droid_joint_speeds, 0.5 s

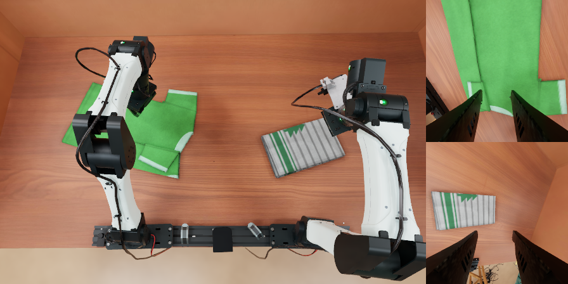R joints -6 80 81 -69 14 -30, 299 -322 240, 34 -28 -90, 29 -88 38, 58. L joints -5 125 110 -84 -13 -68, 387 259 117, -13 23 -96, 87 -43 -22, 41. Camera 12 12 890, 32 1 -95, 0 -100 -1

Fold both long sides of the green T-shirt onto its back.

[0.00, 0.00, 0.00, 0.00, 0.00, 0.00, 0.36, 0.04, 0.11, 0.14, 0.15, 0.21, -0.06, 0.49]
